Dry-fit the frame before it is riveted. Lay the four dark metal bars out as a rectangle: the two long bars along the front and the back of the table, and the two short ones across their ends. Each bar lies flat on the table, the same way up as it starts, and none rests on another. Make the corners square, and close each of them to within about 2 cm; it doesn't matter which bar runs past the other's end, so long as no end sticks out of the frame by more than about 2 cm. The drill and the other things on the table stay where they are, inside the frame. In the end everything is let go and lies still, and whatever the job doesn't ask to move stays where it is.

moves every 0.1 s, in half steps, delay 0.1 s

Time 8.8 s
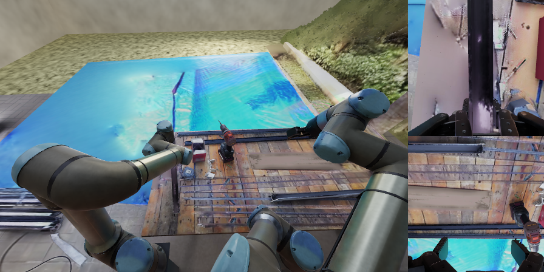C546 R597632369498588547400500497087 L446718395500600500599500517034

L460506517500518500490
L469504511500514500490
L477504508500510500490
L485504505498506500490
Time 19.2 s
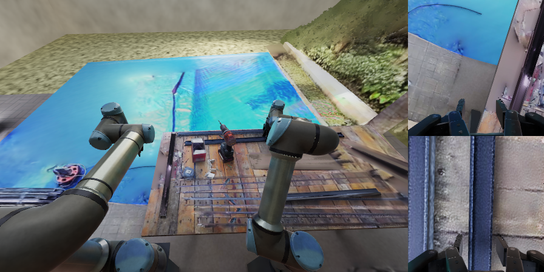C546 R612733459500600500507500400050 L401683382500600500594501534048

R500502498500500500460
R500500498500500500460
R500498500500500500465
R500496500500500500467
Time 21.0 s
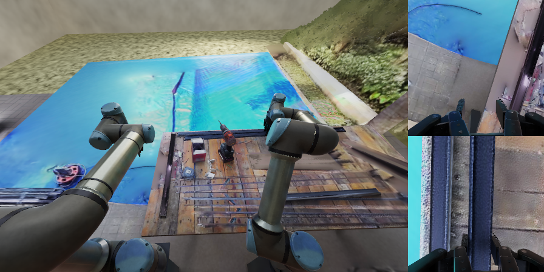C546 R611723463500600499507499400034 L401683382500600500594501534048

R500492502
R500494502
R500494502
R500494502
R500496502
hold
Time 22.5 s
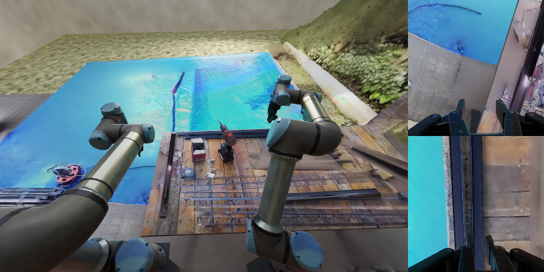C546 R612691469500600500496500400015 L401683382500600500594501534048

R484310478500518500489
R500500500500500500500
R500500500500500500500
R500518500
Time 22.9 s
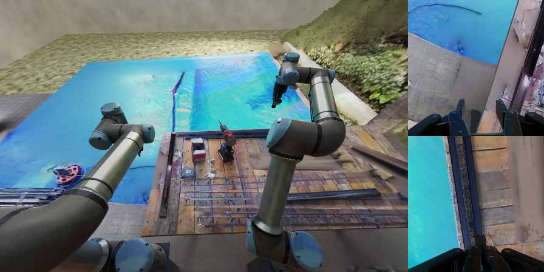C546 R610669468500600501490501401001 L401683382500600500594501534048

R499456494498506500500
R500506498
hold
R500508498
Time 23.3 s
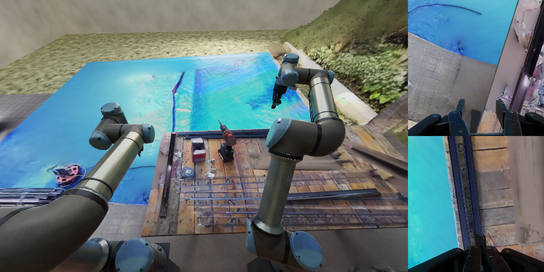C546 R610666468500600501488501401001 L401683382500600500594501534048

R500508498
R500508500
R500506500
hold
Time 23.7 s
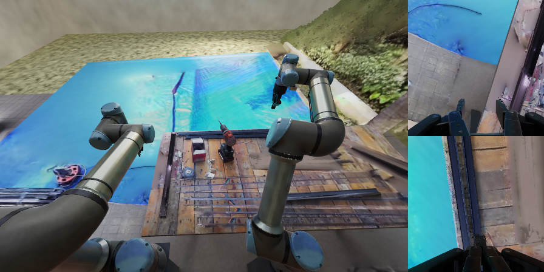C546 R610667467500600500488500401001 L401683382500600500594501534048

hold
hold
R503522506
R509584515500494500500
R514666520500488500500
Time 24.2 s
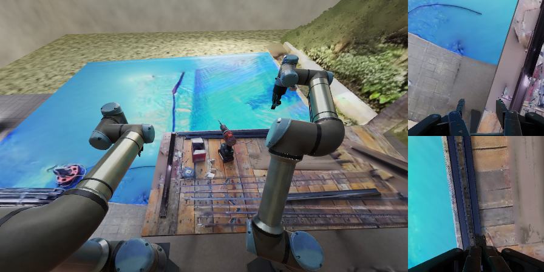C546 R610670468500600500489500401001 L401683382500600500594501534048

R514724512500484500500
R511738494500484500500
R505710481498486500500
R502644479498490500500
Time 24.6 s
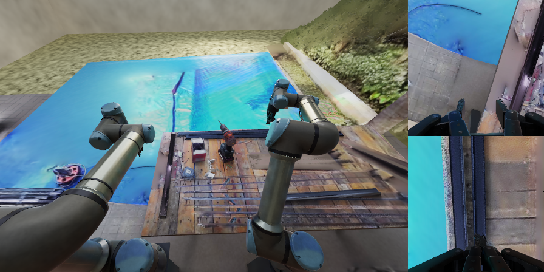C546 R612708469500600500499500400001 L401683382500600500594501534048

R502566487
R503518495
hold
hold
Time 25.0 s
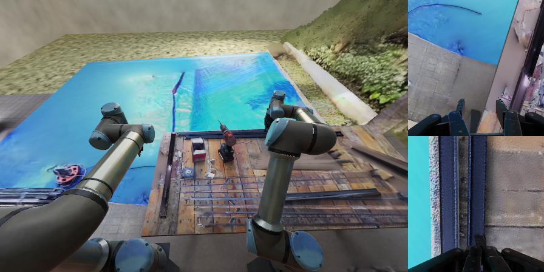C546 R612721467500600499502499400001 L401683382500600500594501534048

hold
R502506500500500500540
R502512500500500500540
R500516500500500500540
R500516500500500500532
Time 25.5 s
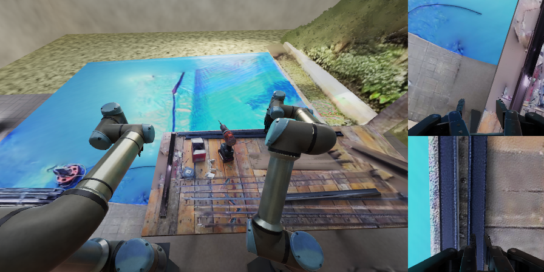C546 R612722467500600500502500400019 L401683382500600500594501534048

R500512500500500500520
R500512500500500500508
R500510500
R500510500
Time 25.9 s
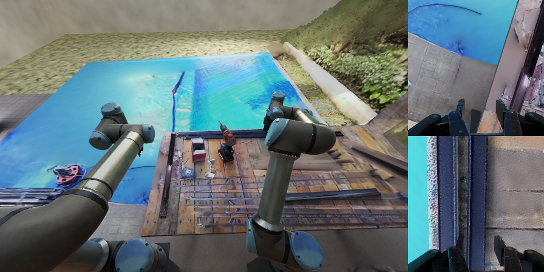C546 R612724467500600500502500400045 L401683382500600500594501534048

R500508500
R500510498
R500508498
R500508500
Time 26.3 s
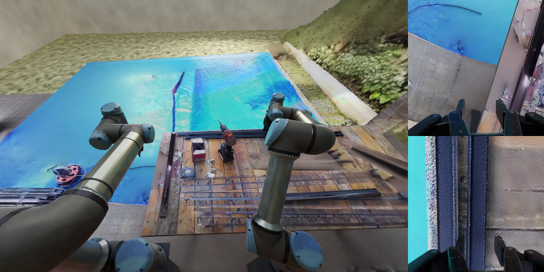C546 R612725467500600500502500400045 L401683382500600500594501534048

R500506500
R500506500
R500506500
R500506500
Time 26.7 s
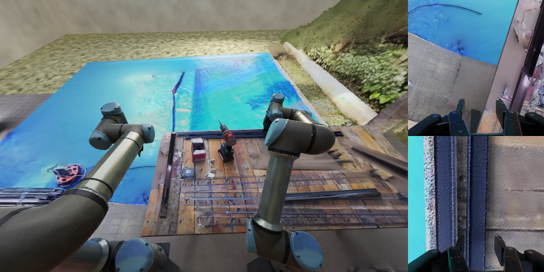C546 R612726467500600500502500400045 L401683382500600500594501534048

R500508500
R500506500
R500508500
R500508500
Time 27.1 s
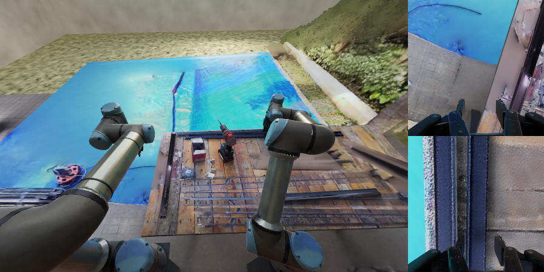C546 R612727467500600500502500400045 L401683382500600500594501534048

R500506500
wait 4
R500504500
R500506500
R500508500
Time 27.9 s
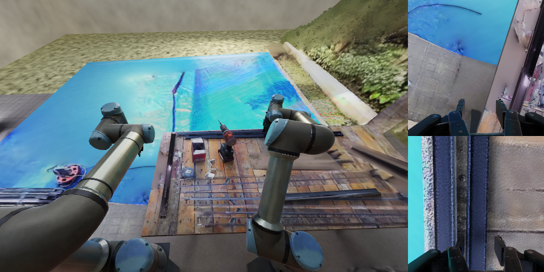C546 R612728467500600500502500400045 L401683382500600500594501534048

R500506500
R500506500
R500504500
R500506500
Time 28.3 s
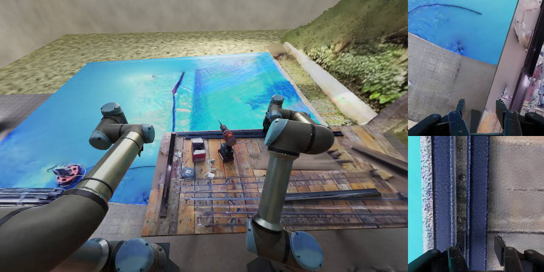C546 R612729467500600500502500400045 L401683382500600500594501534048

R500504500
R500506500
R500504500
R500506500
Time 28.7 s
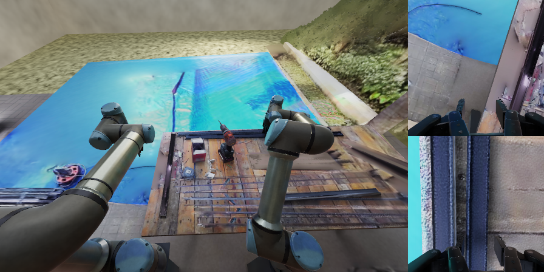C546 R612730467500600500502500400045 L401683382500600500594501534048

R500506500
R500506500
hold
hold
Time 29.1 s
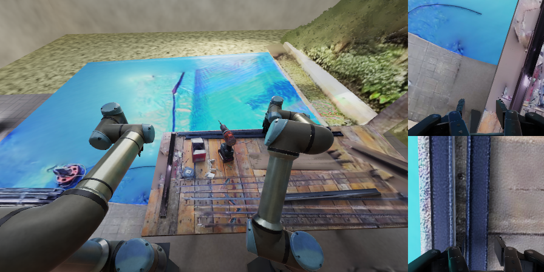C546 R612731467500600500502500400045 L401683382500600500594501534048

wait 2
R500510500
R500518500
R500518500
R500510500
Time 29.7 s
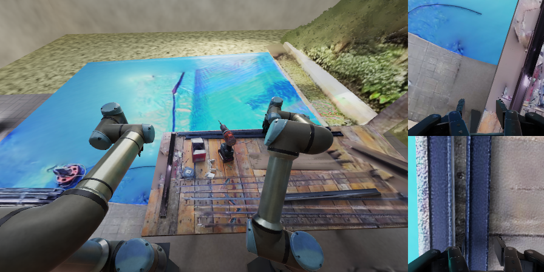C546 R612733467500600500502500400045 L401683382500600500594501534048

R500502500500500500460
R500500500500500500460
R500498500500500500460
R500496500500500500467
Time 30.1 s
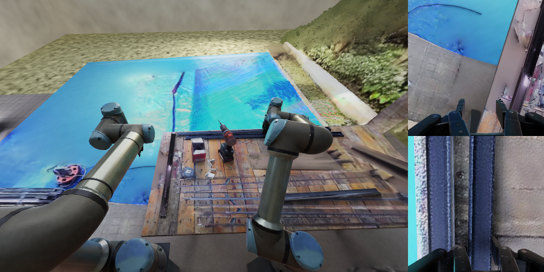C546 R612734467500600500502500400034 L401683382500600500594501534048

R500496500500500500467
R500494500500500500467
R500494500
R500492500
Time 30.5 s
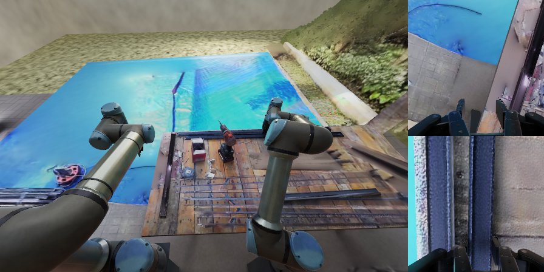C546 R612734467500600499502499400034 L401683382500600500594501534048

R500482502
R500470502
R501458504
R501456504
